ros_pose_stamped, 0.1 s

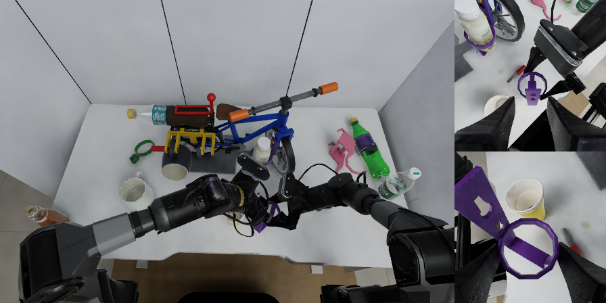R 222 -119 111, -7 72 -69, 92 -22 -32, 72. L 213 -64 227, 26 -45 -86, -66 -73 18, 40. Camera 1 -6 850, 49 2 -87, 3 -100 -1
right_pose: {position: {x: 0.2215, y: -0.1194, z: 0.1107}, orientation: {x: -0.756, y: -0.520, z: -0.194, w: 0.346}}
right_gripper: {position: 0.0718}
left_pose: {position: {x: 0.2132, y: -0.0638, z: 0.2275}, orientation: {x: 0.908, y: -0.323, z: 0.204, w: 0.174}}
left_gripper: {position: 0.0397}

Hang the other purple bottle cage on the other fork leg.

right_pose: {position: {x: 0.2267, y: -0.1266, z: 0.1136}, orientation: {x: -0.757, y: -0.522, z: -0.203, w: 0.337}}
right_gripper: {position: 0.0585}
left_pose: {position: {x: 0.2140, y: -0.0557, z: 0.2310}, orientation: {x: 0.908, y: -0.320, z: 0.205, w: 0.173}}
